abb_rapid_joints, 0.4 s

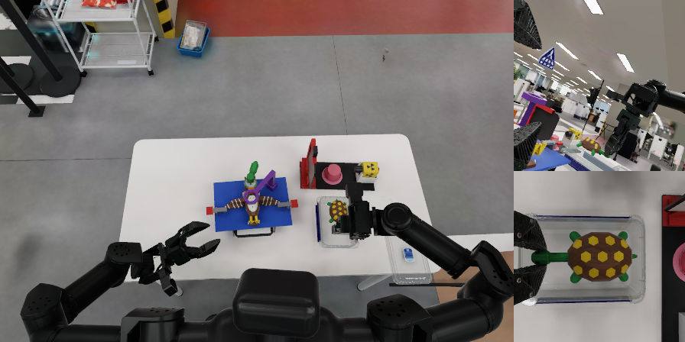R joints -45 -72 57 -119 -140 40 -71, 354 -273 103, 17 0 -99, -6 -100 -1, 17. L joints -22 78 -62 -102 -34 -44 45, 331 149 229, 40 -90 17, -28 -30 -91, 85. Camera 1 41 1280, 45 -2 -89, -3 -100 1
T_ROB_R: MoveAbsJ [-45.3,-71.9,57.4,-119.0,-140.4,39.7,-70.9], vmax, fine, tool0;
T_ROB_R: g_MoveTo 16.7;
T_ROB_L: MoveAbsJ [-22.1,77.6,-61.5,-101.7,-34.5,-44.0,45.3], vmax, fine, tool0;
T_ROB_L: g_MoveTo 84.7;

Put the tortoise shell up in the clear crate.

T_ROB_R: MoveAbsJ [-42.9,-70.3,59.1,-116.6,-134.9,38.4,-67.2], vmax, fine, tool0;
T_ROB_R: g_MoveTo 0.0;
T_ROB_L: g_MoveTo 84.4;
